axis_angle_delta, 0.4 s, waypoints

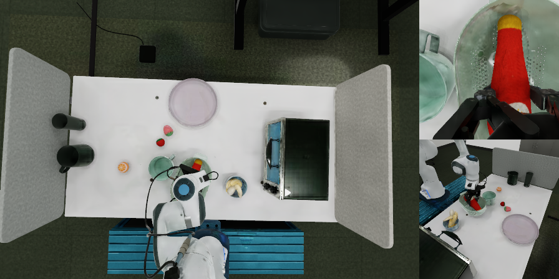R 323 93 57, -10 -2 -99, -34 -94 5, 53. Camera 506 33 1065, 4 -3 -100, 2 -100 3

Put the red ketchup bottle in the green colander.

position: 0.0 0.0 0.1; rotation: -0.30 -0.87 0.39 0.1; gripper: 8.1
